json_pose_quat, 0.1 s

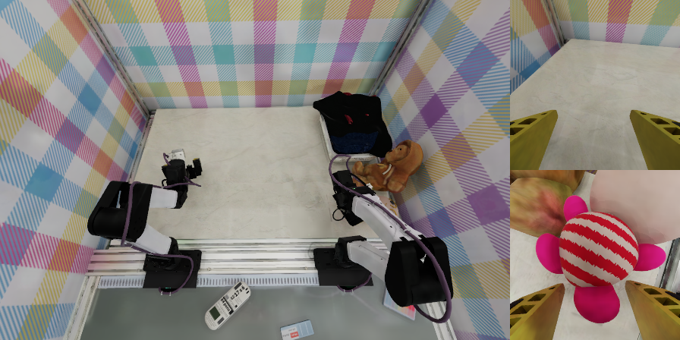R 179 -364 45, 19 -44 -88, -92 -39 0, 76. L 379 313 70, 87 21 -45, 23 -97 -1, 93. Camera -108 0 849, 50 1 -87, -1 -100 -1
{"right": {"position": [0.179, -0.364, 0.045], "rotation": [0.136, 0.807, -0.535, 0.208], "gripper": 0.076}, "left": {"position": [0.379, 0.313, 0.070], "rotation": [0.065, -0.847, -0.096, -0.518], "gripper": 0.093}}

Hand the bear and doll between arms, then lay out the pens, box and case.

{"right": {"rotation": [0.137, 0.807, -0.535, 0.209], "gripper": 0.036}}
